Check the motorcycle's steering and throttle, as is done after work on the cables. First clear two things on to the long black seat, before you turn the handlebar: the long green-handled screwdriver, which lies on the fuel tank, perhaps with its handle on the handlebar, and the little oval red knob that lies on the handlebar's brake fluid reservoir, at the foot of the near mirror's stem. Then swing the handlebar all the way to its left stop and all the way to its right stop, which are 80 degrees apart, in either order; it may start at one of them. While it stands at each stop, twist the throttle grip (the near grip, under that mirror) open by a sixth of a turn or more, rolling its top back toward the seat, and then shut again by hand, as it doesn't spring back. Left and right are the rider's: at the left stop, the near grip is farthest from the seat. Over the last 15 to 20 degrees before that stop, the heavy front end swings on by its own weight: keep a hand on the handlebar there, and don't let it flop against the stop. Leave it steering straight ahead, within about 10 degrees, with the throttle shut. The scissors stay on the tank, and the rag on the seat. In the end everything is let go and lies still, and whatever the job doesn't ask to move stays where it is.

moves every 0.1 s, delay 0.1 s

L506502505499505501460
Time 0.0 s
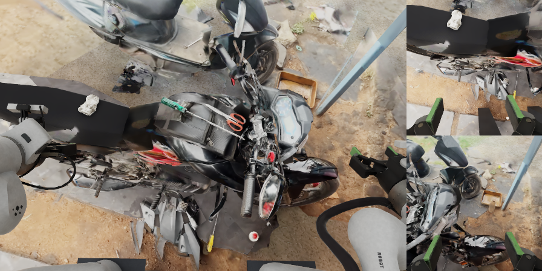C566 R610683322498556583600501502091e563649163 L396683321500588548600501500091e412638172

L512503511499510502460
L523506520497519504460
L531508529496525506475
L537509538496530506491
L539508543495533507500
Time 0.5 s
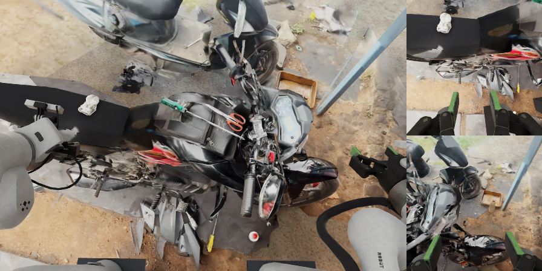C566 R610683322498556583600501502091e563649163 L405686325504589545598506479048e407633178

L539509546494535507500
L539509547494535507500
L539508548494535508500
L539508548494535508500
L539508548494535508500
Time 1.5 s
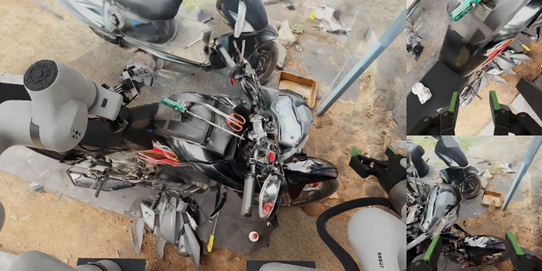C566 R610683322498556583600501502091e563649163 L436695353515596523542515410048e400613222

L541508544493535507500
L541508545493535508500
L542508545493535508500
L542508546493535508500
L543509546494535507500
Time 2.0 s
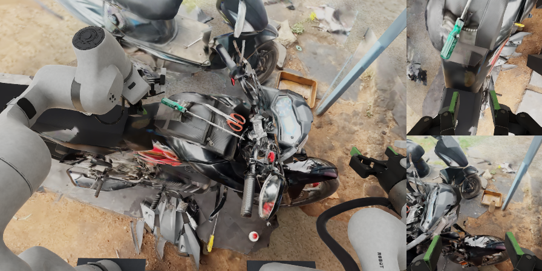C566 R610683322498556583600501502091e563649163 L451700366511599510497510401048e412613246

L542510546494535507500
L541514543494533507500
L539517541494531507500
L531520531495522504500
L522522523496515502500
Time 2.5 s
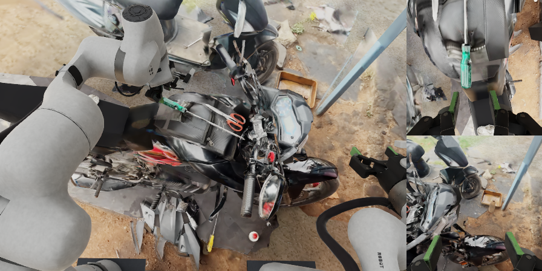C566 R610683322498556583600501502091e563649163 L466706379503600501458502409048e425619264

L512514513497508500500
L505504506498505499500
L502496503499503498500
L501492501
L501492500
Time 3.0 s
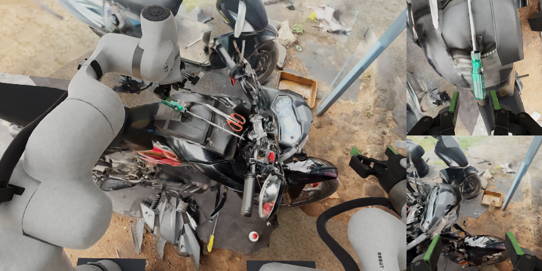C566 R610683322498556583600501502091e563649163 L468711382501600500452500412048e430623271

L501493499
L500495499
L500497499
hold
hold
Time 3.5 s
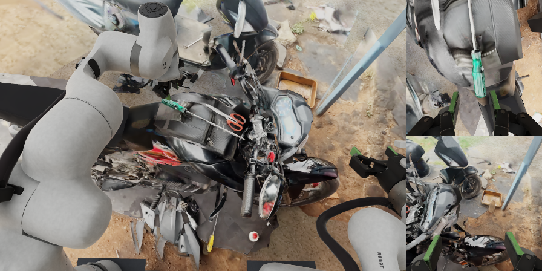C566 R610683322498556583600501502091e563649163 L468710383503600499451500413048e430623271

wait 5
L500508498501498503500
L500516496503496506500
L500530494505494511500
L499541493508492515500
L499544495508493514500
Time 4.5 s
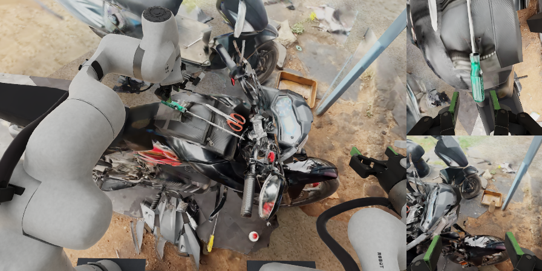C566 R610683322498556583600501502091e563649163 L469715381497600500455499411048e431623271

L498543497507495512500
L495534501505497508500
L492526505504498506500
L492516507504499505500
L493509508504499505500
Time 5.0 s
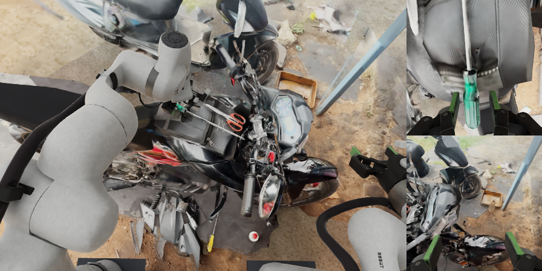C566 R610683322498556583600501502091e563649163 L470727378491600502458498409048e433624271

L494505508504499504500
L494504508504499504500
L494504508504499504500
L494504508504499504500
L496504506504499503500
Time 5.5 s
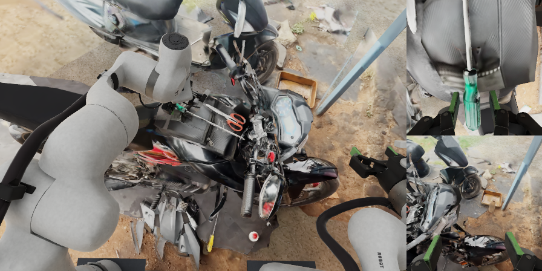C566 R610683322498556583600501502091e563649163 L469727379489599504459499409048e433624271

L498503504502500502500
L499502501
hold
hold
hold
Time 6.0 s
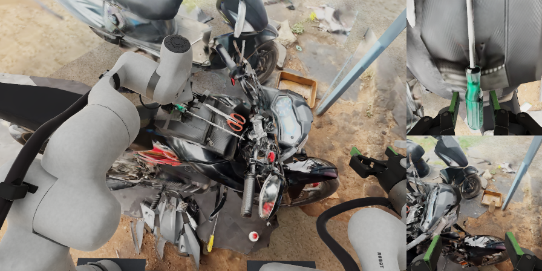C566 R610683322498556583600501502091e563649163 L468728380487599505459500409048e434624271

hold
hold
L500499500500500500460
L500499500500500500460
L500499500500500500460
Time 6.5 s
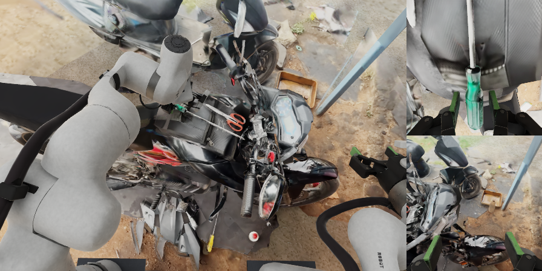C566 R610683322498556583600501502091e563649163 L468728380487599505459500409031e434624271

L500499500500500500470
L500500500500500500476
L500500500500500500476
L500500500500500500476
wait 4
L499492500499500498490
L497484500498500495490
L488466502495495490490
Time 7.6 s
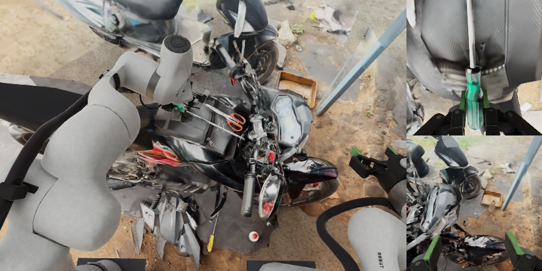C566 R610683322498556583600501502091e563649163 L468728380487599506459500409025e433624271

L480450502492490484490
L477446500490483482490
L478449500491477481490
L485462497492473483490
L494473496493470486490
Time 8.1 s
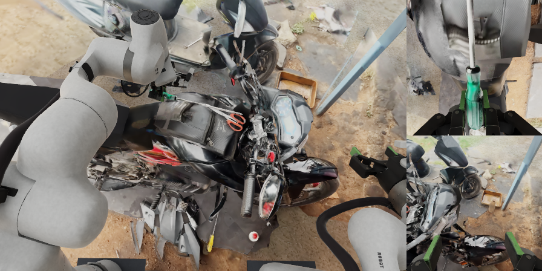C566 R610683322498556583600501502091e563649163 L457712382502600497481498402025e427622270

L500481495493468487490
L503485494493467488490
L503485494493467488490
L501484494494467489490
L500483493494466488490
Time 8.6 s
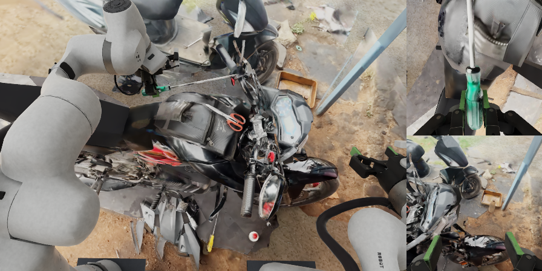C566 R610683322498556583600501502091e563649163 L454709383513599495523492403025e424621269

L499483492495466488490
L499483491495466488490
L499484491496466488490
L500485492496468488490
L501486493497470488490
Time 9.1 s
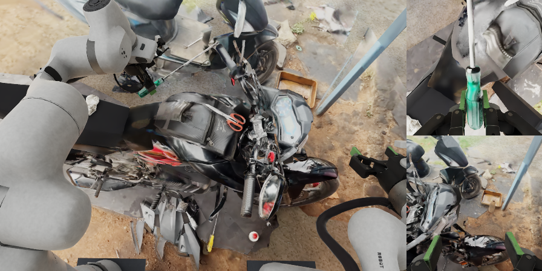C566 R610683322498556583600501502091e563649163 L451705382522598498562485423025e421619267

L502488493498477490490
L503489494499482491490
L506490495499489492490
L507492496500494493490
L508493497500497493490
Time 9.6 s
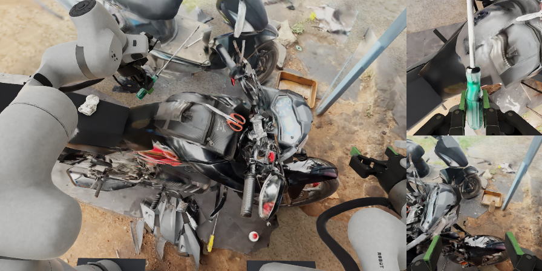C566 R610683322498556583600501502091e563649163 L449703381526597501576480438025e419617263

L508493497501498494490
L508493497501498494490
L507493498501499494490
L506493497500499495490
L503495498500500497490
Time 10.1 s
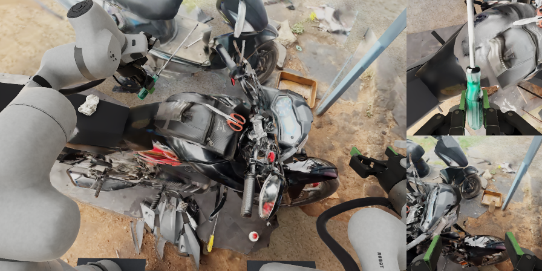C566 R610683322498556583600501502091e563649163 L451702381530595502577477440025e418617263

L502497498
L501499499
L502501499
hold
hold
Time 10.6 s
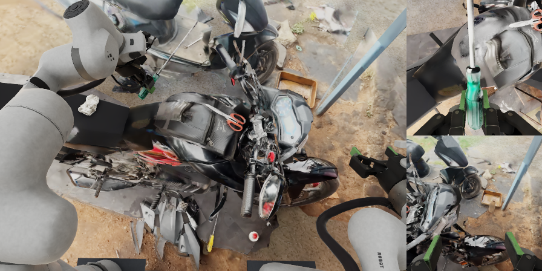C566 R610683322498556583600501502091e563649163 L451701381531595502576476440025e418617262

hold
hold
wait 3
L491504502499495500490
L482508503499491500490
L468514505498482501490
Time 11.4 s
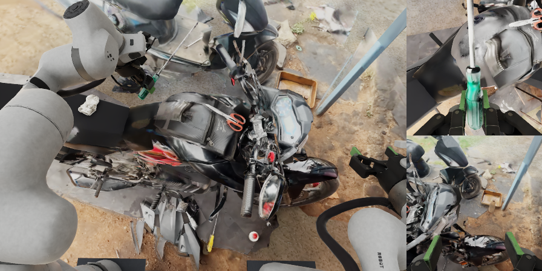C566 R610683322498556583600501502091e563649163 L450702381531595502577476441025e417617262

L457519508497475502490
L447523509497469502490
L442525509496466503490
L439526509496465503490
L439526510496464503490
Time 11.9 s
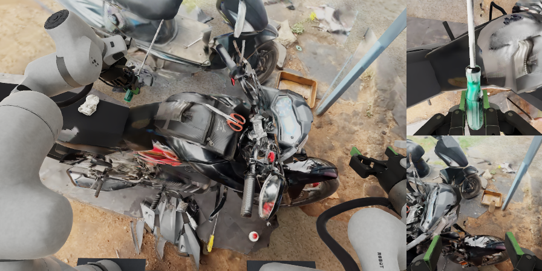C566 R610683322498556583600501502091e563649163 L431710383529596508593474472025e415617263

L439527511496464504490
L439528512496464504490
L439528513496464505490
L438528513495465505490
L438528514495465505490
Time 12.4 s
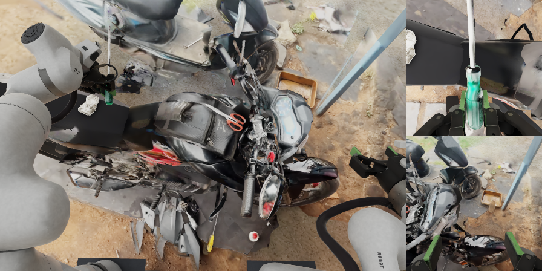C566 R610683322498556583600501502091e563649163 L409719386522597513596476517025e413618266

L437528514495465505490
L436527516496464505490
L436526518496464505490
L436525519496464505490
L437525520496464505490
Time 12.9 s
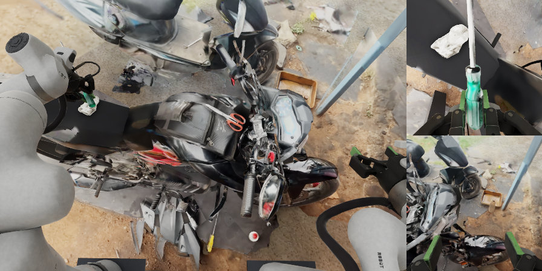C566 R610683322498556583600501502091e563649163 L386729388513598514580481558025e412622273

L436526521496465505490
L436526522496465505490
L435526522495465505490
L435526522495465505490
L437531520495466505490
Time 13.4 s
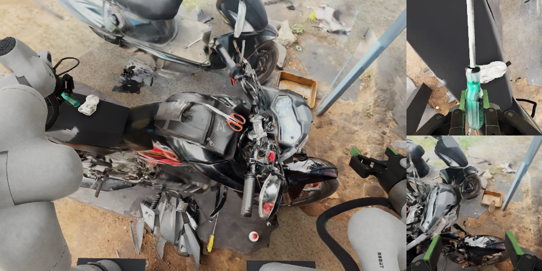C566 R610683322498556583600501502091e563649163 L363739392505599512547487587025e410630285

L439536519495467505490
L455541516495476504490
L471545514496484504490
L486538512498492503490
L495529512499496503490
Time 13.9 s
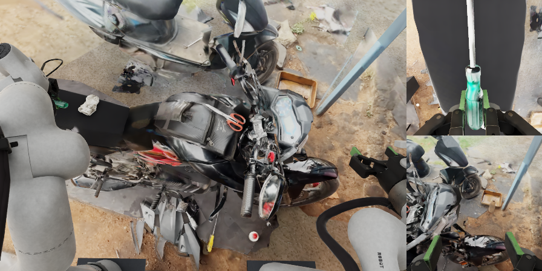C566 R610683322498556583600501502091e563649163 L348754394500600507521493598025e408641296

L497520512500498503490
L497514511501498503490
L495507510501498503490
L495503509501498503490
L495500509501498503520
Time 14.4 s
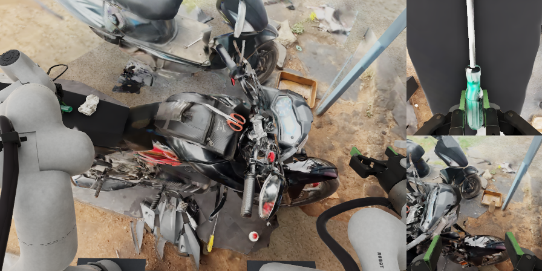C566 R610683322498556583600501502091e563649163 L348761395500600506520494598025e408646300

L495499509501498503520
L496499509501498503520
L496500508501498503512
L496501507
L497503504
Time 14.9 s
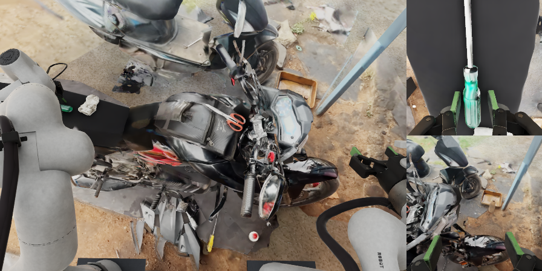C566 R610683322498556583600501502091e563649163 L347760397499600508519493598044e408646300

L498503502
L499502500
hold
L499498498
L500498498
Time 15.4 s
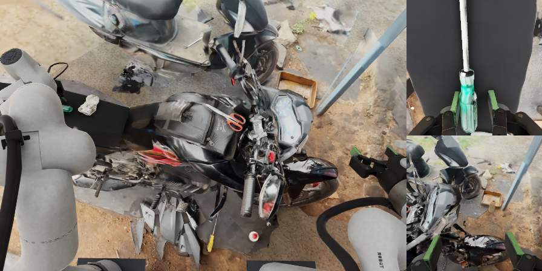C566 R610683322498556583600501502091e563649163 L347761398497600508518493598044e408647301

L500498498
L500499498
L500499498
L500499497
L500500497
L500500497
L500500497
L500500497
L500500497
L500500498
hold
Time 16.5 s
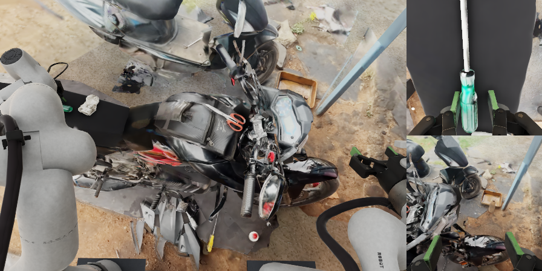C566 R610683322498556583600501502091e563649163 L347760397497600507519493598044e408647300

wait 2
L501488499
L501476498
L505457497
L510441495500502498500
L534439487498507496489
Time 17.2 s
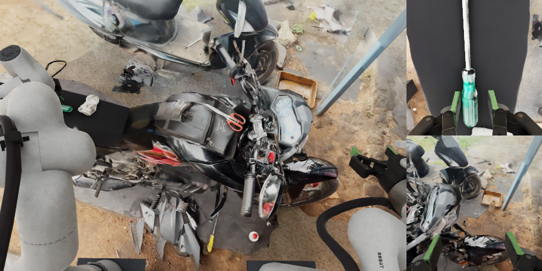C566 R610683322498556583600501502091e563649163 L346753397495600507519494598044e409643297

L555443479497511495489
L574455471496515495489
L585464466495517494500
L588470463495518494500
L587471462495518494500
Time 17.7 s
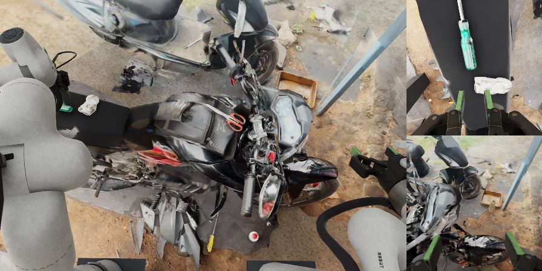C566 R610683322498556583600501502091e563649163 L369736390499600501536499593033e414630285

L584470462495518494500
L583469463495518494500
L583468465495519494500
L583467466496519494500
L583467467496519494500
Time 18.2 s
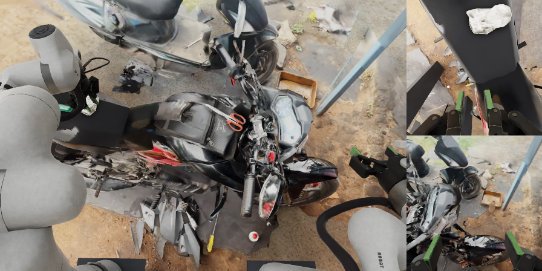C566 R610683322498556583600501502091e563649163 L400726377504600492557504582033e417620270

L583467467496519494500
L582466467496519495500
L580466468496519495500
L580466468496518495500
L579467469496518495500
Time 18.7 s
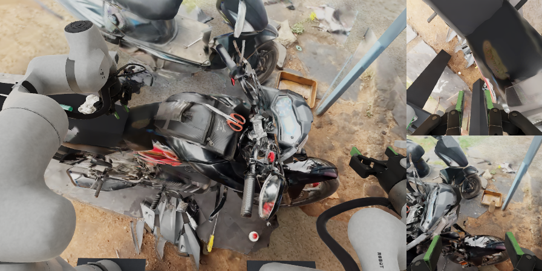C566 R610683322498556583600501502091e563649163 L431716364506598484575506566033e417616260

L578467470495519496500
L579466471495519496500
L580464474495519496500
L581464476496519495500
L583464476495519494500
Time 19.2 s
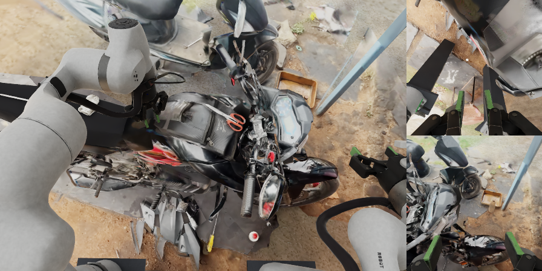C566 R610683322498556583600501502091e563649163 L460706351504597475589508546033e420615256

L585465476494518493500
L587466476493518492500
L589468478493519492500
L590470480493520492500
L592471480492521492500
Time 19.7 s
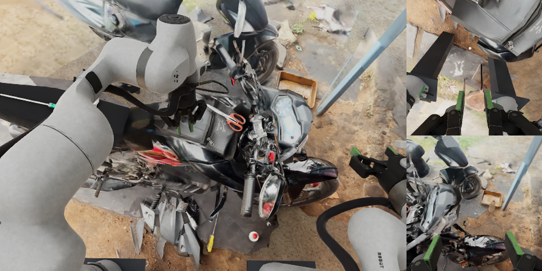C566 R610683322498556583600501502091e563649163 L488694338501595469597507525033e428617257

L592471480492521492500
L593471480491521492500
L593471480491521492500
L594471481491521492500
L591481486492519492500
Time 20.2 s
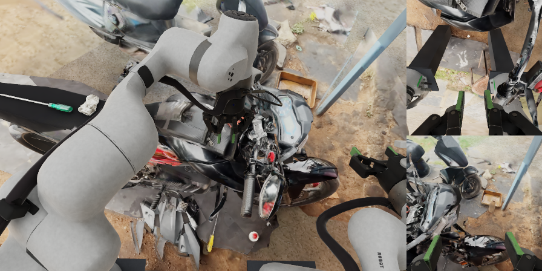C566 R610683322498556583600501502091e563649163 L518685326496592462600505502033e442625264

L588492492493517492500
L571504500494512493500
L555512505495507494500
L536509507495504494500
L522502505496502494500
